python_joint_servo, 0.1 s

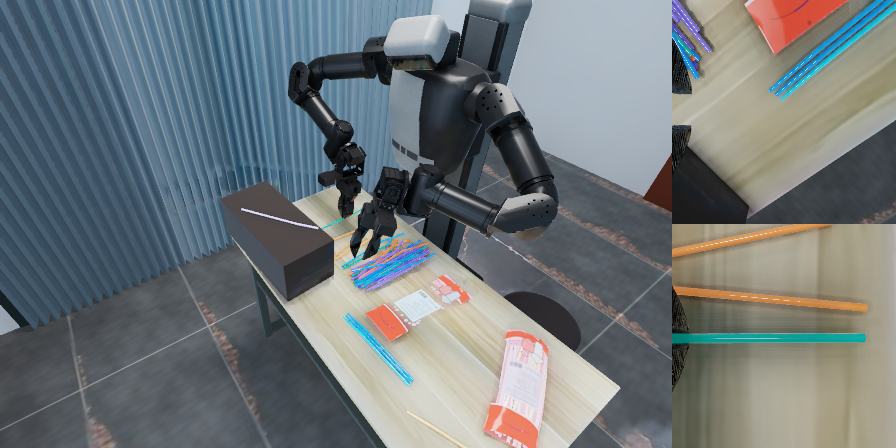R joints -75 -56 125 -135 -126 -5 -66, 218 -159 60, 11 -1 -99, 3 -100 1, 6. L joints -44 58 -64 -136 139 -36 84, 389 156 206, 28 -9 -96, 76 -58 28, 21. Camera 892 769 997, -43 -63 -65, -83 56 0
right.servo_j([-1.303, -0.974, 2.178, -2.352, -2.196, -0.084, -1.144])
right.gripper.move(0.006)
left.servo_j([-0.764, 1.006, -1.112, -2.381, 2.422, -0.631, 1.463])
left.gripper.move(0.021)

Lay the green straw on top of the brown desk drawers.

right.servo_j([-1.418, -1.120, 2.150, -2.513, -2.262, -0.006, -1.209])
right.gripper.move(0.000)
